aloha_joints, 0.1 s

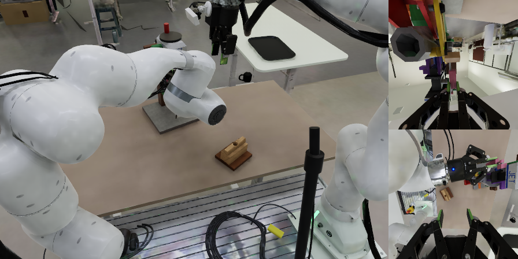R joints 68 -8 -27 -91 1 86 -50, 381 -79 406, -2 9 -100, 100 6 -2, 67. L joints -43 -6 -11 -131 100 113 52, 513 70 309, 97 23 -8, -23 97 -2, 18. Camera -397 231 834, 72 -21 -66, -28 -96 0
[-0.755, -0.110, -0.190, -2.295, 1.741, 1.966, 0.903, 0.20, 1.182, -0.145, -0.472, -1.585, 0.010, 1.495, -0.881, 0.77]

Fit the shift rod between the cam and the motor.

[-0.758, -0.096, -0.192, -2.278, 1.734, 1.958, 0.939, 0.00, 1.182, -0.145, -0.472, -1.585, 0.010, 1.495, -0.881, 0.77]
